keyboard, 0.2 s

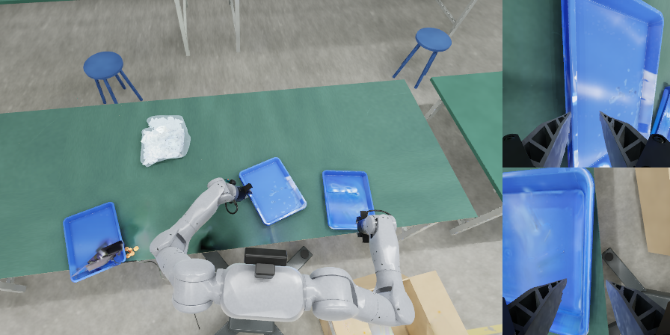R 540 1330 404, 0 97 23, -1 23 -97, 40. L 21 1322 562, 52 81 27, 73 -59 36, 30. Camera 1406, 2 88 48, 100 -2 0

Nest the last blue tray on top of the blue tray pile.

R> x1 L> a6 r10 s3 z10
